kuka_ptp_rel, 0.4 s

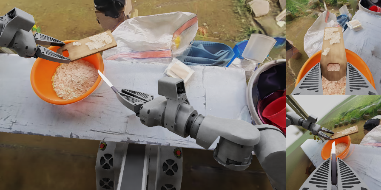R joints -66 -50 0 -139 119 -55 -29, 424 27 268, 42 81 -42, 58 -59 -56, 15. L joints -5 70 67 -87 -34 43 -68, 606 296 209, 28 -48 -83, -86 -51 1, 79. Camera 240 -76 767, 35 7 -94, 8 -100 -4

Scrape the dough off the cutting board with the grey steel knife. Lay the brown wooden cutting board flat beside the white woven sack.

R: PTP_REL {A1 6.54, A2 6.16, A3 -12.42, A4 0.89, A5 1.75, A6 8.11, A7 -8.04}
R: GRIP(0.0)
L: PTP_REL {A1 -7.63, A2 -0.68, A3 7.77, A4 12.09, A5 3.72, A6 -10.98, A7 -9.42}
L: GRIP(38.8)
